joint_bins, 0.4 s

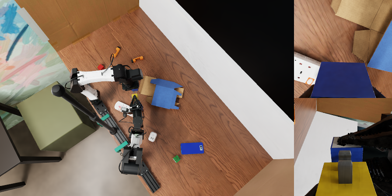R joints 49 78 17 62 -12 -104, 223 56 209, 48 87 0, -22 12 97, 36. L joints -27 80 78 -73 1 -88, 255 118 217, 22 -12 -97, 85 -47 25, 36. Camera 56 -272 1349, 19 24 -95, 81 -59 1

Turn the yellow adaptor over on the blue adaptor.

128 128 128 129 129 127 0 128 128 128 128 128 128 0
